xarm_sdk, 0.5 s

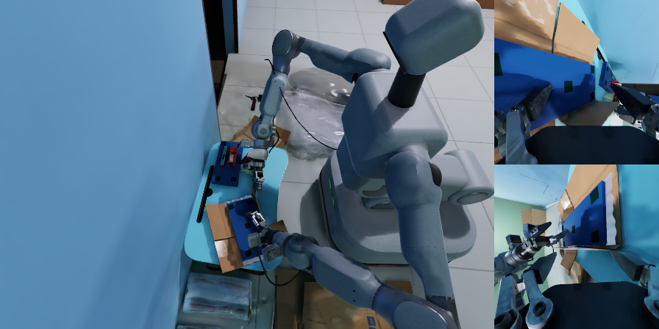R 397 62 62, 7 86 -51, 15 -51 -85, 101. L 435 187 63, 58 -54 -61, 20 -63 75, 101. Camera 433 573 1082, 0 -55 -83, -100 -1 0
right.set_servo_cartesian([397.2, 61.8, 62.3, -120.8, -9.5, 0.8])
right.set_gripper_position(845)
left.set_servo_cartesian([435.4, 186.5, 63.2, 129.1, -15.1, 35.0])
left.set_gripper_position(844)

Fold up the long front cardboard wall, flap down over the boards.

right.set_servo_cartesian([434.7, 81.7, 89.3, -120.2, -10.3, 0.5])
right.set_gripper_position(847)
left.set_servo_cartesian([430.8, 188.4, 56.4, 130.1, -14.6, 34.8])
left.set_gripper_position(850)
